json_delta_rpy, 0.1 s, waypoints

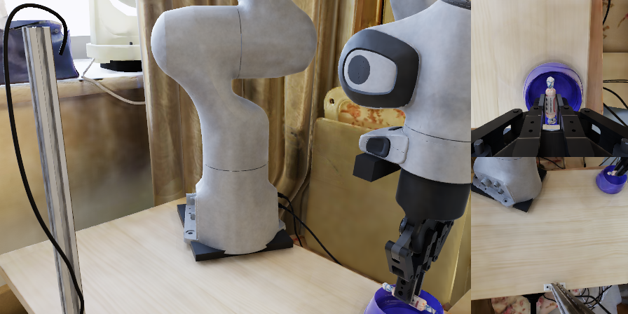R 285 146 66, -6 -5 -100, -46 89 -2, 12. Camera 686 -190 390, -92 25 -31, 27 96 0

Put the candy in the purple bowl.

{"arm": {"position": {"x": 1.2, "y": 4.6, "z": -24.5}, "rotation": {"roll": 1.6, "pitch": 0.7, "yaw": -0.6}, "grip": 0.00}}
